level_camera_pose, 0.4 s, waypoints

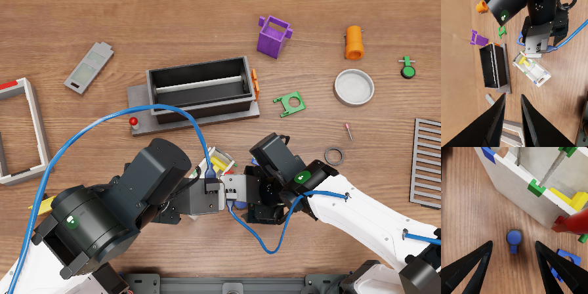R 64 848 159, -43 90 2, 0 -2 100, 67. L -64 648 164, 26 83 49, 2 50 -87, 24. Camera 895, 1 95 31, 100 -1 0
R516712290457590502500498600067 L484662291526583549502550413024

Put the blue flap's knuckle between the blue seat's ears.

R515718290460592501502500600067
